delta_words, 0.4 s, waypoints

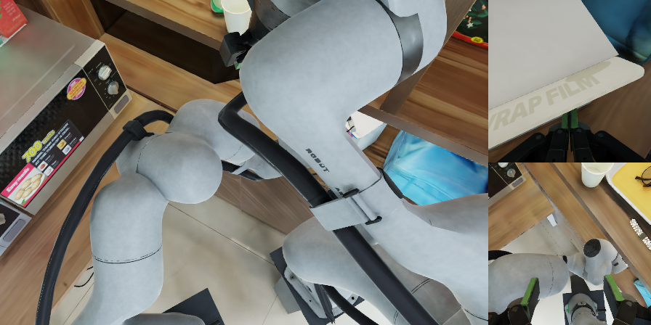R 25 433 406, -17 90 39, 90 -2 43, 74. L 303 978 533, 66 73 14, 21 1 -98, 0. Camera 1037, 0 90 43, 100 0 0

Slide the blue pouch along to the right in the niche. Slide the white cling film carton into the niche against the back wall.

R right 0 open 1 L right 48 away 26 ccw 9 tipright 1
